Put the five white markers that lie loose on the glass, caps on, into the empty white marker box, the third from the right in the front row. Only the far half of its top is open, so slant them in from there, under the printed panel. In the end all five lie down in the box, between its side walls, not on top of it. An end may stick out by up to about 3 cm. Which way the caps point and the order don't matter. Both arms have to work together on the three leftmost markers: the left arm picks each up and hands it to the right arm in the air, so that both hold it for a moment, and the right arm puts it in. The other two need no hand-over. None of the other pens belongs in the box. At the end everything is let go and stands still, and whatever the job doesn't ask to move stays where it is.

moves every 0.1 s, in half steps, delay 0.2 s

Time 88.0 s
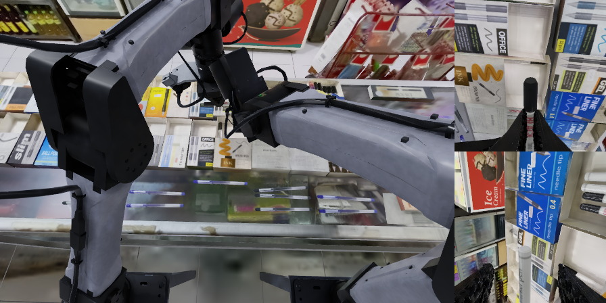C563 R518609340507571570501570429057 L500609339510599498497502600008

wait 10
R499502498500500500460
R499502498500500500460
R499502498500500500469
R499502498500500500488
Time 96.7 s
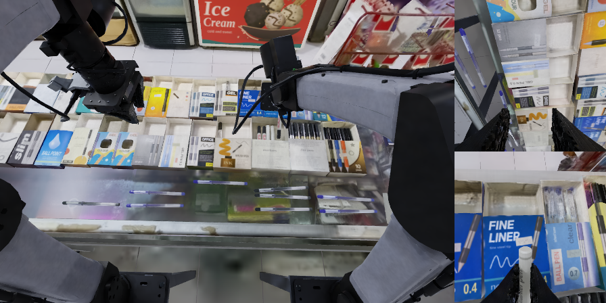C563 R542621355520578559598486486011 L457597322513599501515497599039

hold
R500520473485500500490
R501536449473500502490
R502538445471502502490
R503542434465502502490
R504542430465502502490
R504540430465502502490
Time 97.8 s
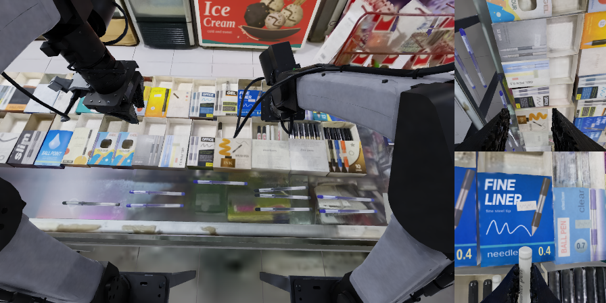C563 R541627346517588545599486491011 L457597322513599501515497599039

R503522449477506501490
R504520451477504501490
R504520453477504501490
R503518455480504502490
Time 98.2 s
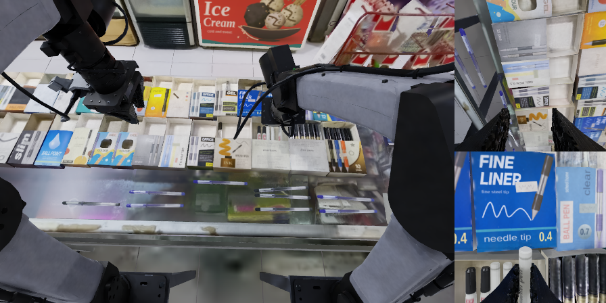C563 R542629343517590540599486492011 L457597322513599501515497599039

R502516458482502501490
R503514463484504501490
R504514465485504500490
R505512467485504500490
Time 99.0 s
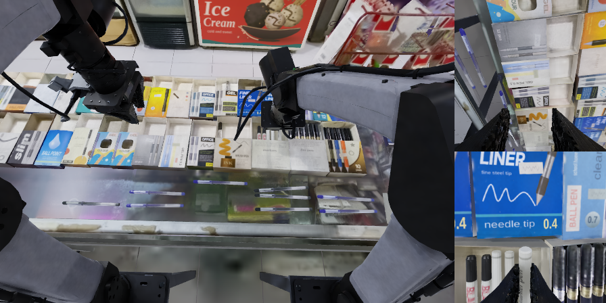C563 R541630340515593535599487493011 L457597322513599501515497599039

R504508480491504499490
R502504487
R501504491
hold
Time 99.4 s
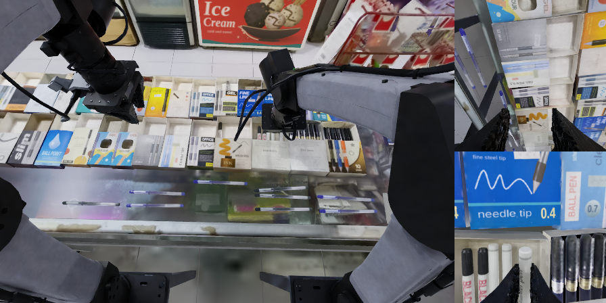C563 R542631338516594531599486492011 L457597322513599501515497599039

hold
hold
hold
R500508500500500500505
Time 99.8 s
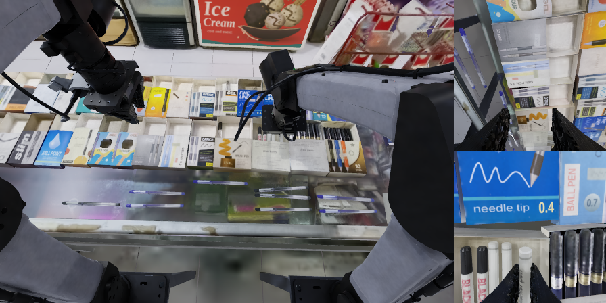C563 R542631337516594530599486491011 L457597322513599501515497599039

R501514498498500499500
R501518498496500499508
R503520495
R501512498498500499514
R499506498500498500507
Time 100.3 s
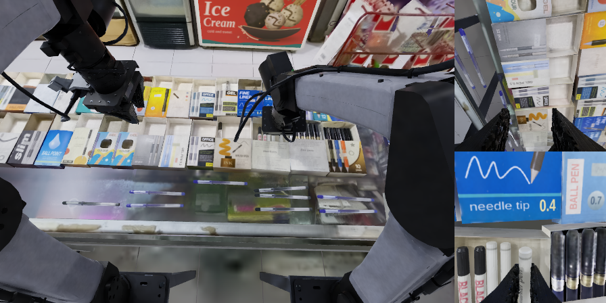C563 R542633336517595528599485492012 L457597322513599501515497599039

R499506498
R500504500
R499506498
R501506498
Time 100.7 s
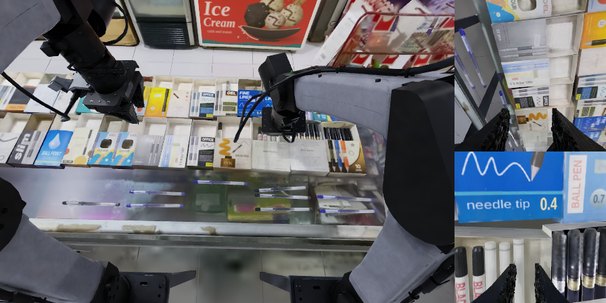C563 R542633336517595528599485492019 L457597322513599501515497599039

R501506498
R499484502504500501500
R496464507511498503500
R494426514521500506500
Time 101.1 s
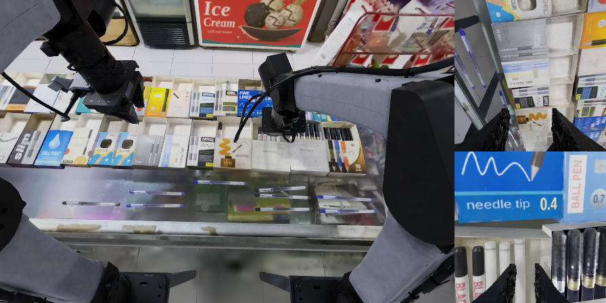C563 R542633336517595528599485492019 L457597322513599501515497599039

R494390523530500510500
R484380496521498514514
R475394468505496515514
R473424446490496516508
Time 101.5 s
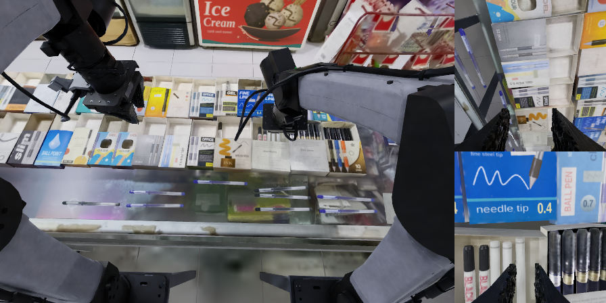C563 R542627337515593533599488491022 L457597322513599501515497599039

R475450451486496510500
R474452458489496512514
R475444466493498512514
R474438470497498511508
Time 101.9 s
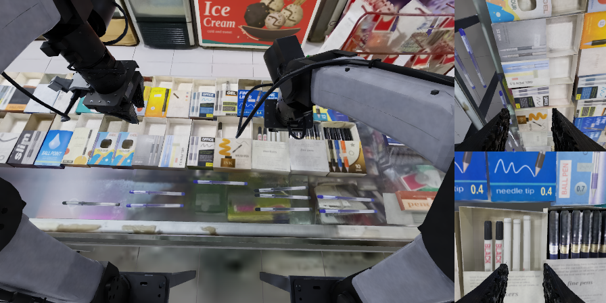C563 R539621330510596527599492494039 L457597322513599501515497599039

R474436477500498513500
R477442480501498510500
R480446483501500510500
R481448485503500510500
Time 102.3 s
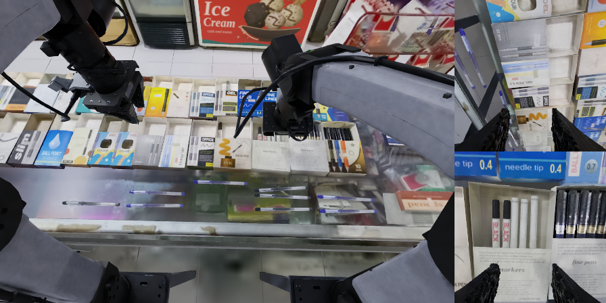C563 R537618325506597522600495495047 L457597322513599501515497599039

R481448487503500510500
R481446487505498509500
R483446491505500509500
R484450496507500508500
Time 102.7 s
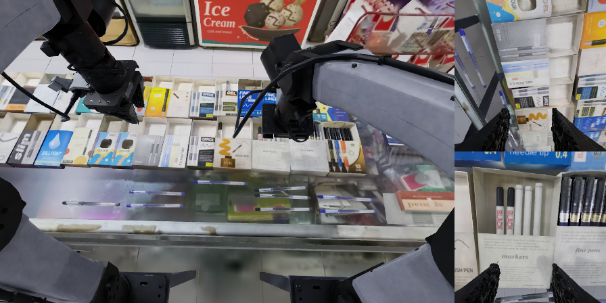C563 R536617323505598518600496496047 L457597322513599501515497599039

R486452502509500508500
R489454504508500506500
R489456504510500505500
R489456505511500507500
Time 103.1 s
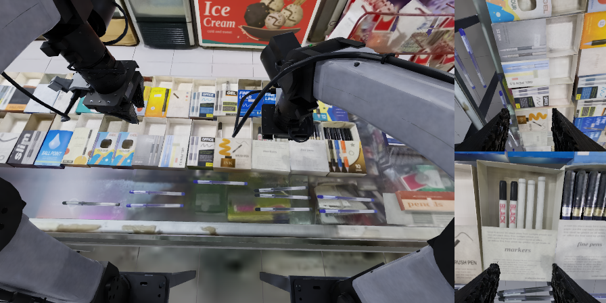C563 R536616321504599516600497496047 L457597322513599501515497599039

R491462505510500505500
R495476504506500505500
R496492501
R499504498
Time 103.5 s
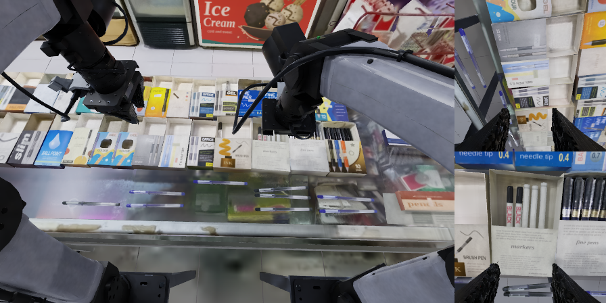C563 R534610322501598522600500496047 L457597322513599501515497599039

R499506498
R500504500
R500504500
R500504500
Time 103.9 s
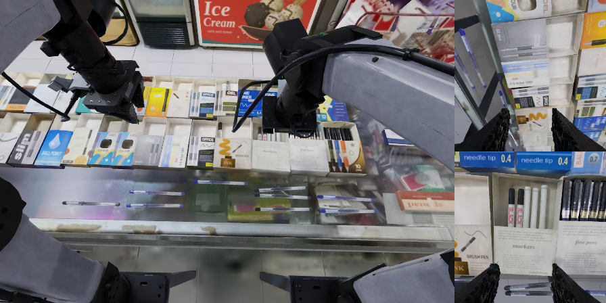C563 R534610322501598521600500496047 L457597322513599501515497599039

R500504500
R500504500
R500504500
R500504500
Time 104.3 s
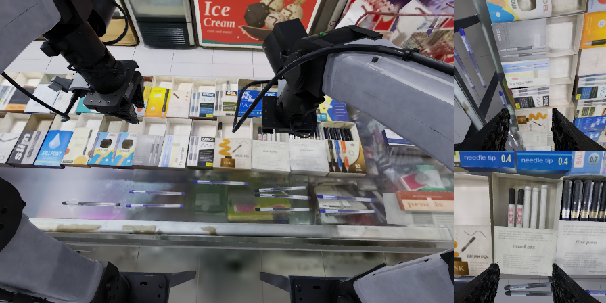C563 R534610322501598521600500496047 L457597322513599501515497599039

R500504500
R500504500
R500504500
hold
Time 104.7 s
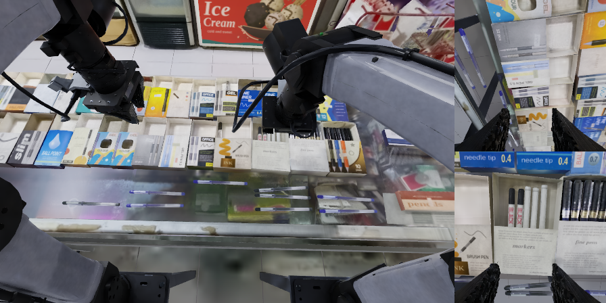C563 R534610322501598521600500496047 L457597322513599501515497599039

hold
hold
hold
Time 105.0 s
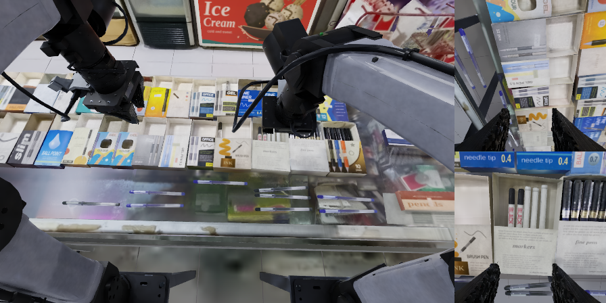C563 R534610322501598521600500496047 L457597322513599501515497599039

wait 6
R502504499
done
